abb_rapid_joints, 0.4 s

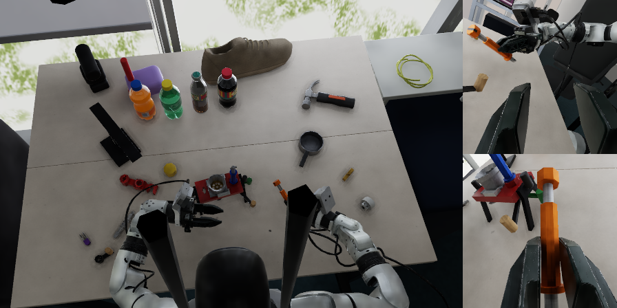R joints -6 -69 21 -3 77 8 35, 292 -166 80, 61 74 -30, 62 -67 -40, 14. L joints -39 43 -24 13 -54 29 -78, 249 32 137, -16 -99 4, -86 16 48, 35. Camera -27 12 1047, 44 -3 -90, -8 -100 -1
T_ROB_R: MoveAbsJ [-6.0,-69.1,21.0,-3.1,77.3,8.3,35.2], vmax, fine, tool0;
T_ROB_R: g_MoveTo 13.7;
T_ROB_L: MoveAbsJ [-38.6,42.6,-23.9,13.2,-54.2,28.9,-78.4], vmax, fine, tool0;
T_ROB_L: g_MoveTo 34.8;

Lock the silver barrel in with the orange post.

T_ROB_R: MoveAbsJ [0.0,-48.4,26.8,-13.6,70.5,-6.1,38.5], vmax, fine, tool0;
T_ROB_R: g_MoveTo 0.0;
T_ROB_L: MoveAbsJ [-39.7,40.9,-25.2,13.7,-54.5,29.5,-78.8], vmax, fine, tool0;
T_ROB_L: g_MoveTo 34.5;
